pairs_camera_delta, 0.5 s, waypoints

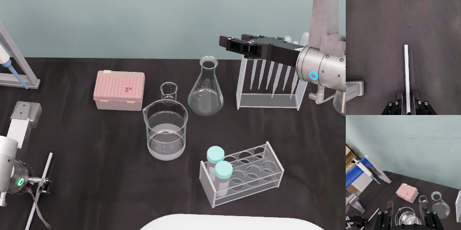R 110 -127 863, -67 -29 68, 74 -16 66, 51. L -283 156 1059, 5 30 95, 99 9 -8, 22. Camera 951, 0 -61 -80

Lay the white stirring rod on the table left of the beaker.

R: grip=+1 | L: position x=+8 y=-31 z=-60 rotation rx=+0.2 ry=+0.1 rz=+0.1 grip=+22
